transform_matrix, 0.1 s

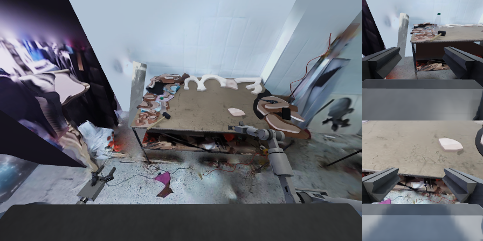R 741 -447 225, 74 0 -67, 2 -100 3, 74. L 439 504 141, 96 -16 -22, -17 -99 0, 74. Base. Camera 106 2 969, 69 -1 -73, 0 -100 0
right matrix: 0.673 0.021 0.739 0.741 0.037 -0.999 -0.005 -0.447 0.739 0.030 -0.673 0.225; gripper: 0.074
left matrix: 0.212 -0.166 0.963 0.439 -0.038 -0.986 -0.162 0.504 0.976 -0.002 -0.216 0.141; gripper: 0.074
base: 0.000 0.000 0.000

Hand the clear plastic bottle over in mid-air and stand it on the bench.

right matrix: 0.673 0.022 0.740 0.741 0.037 -0.999 -0.004 -0.447 0.739 0.030 -0.673 0.225
left matrix: 0.212 -0.167 0.963 0.439 -0.038 -0.986 -0.163 0.504 0.976 -0.002 -0.216 0.141
base: 0.010 -0.002 -0.003
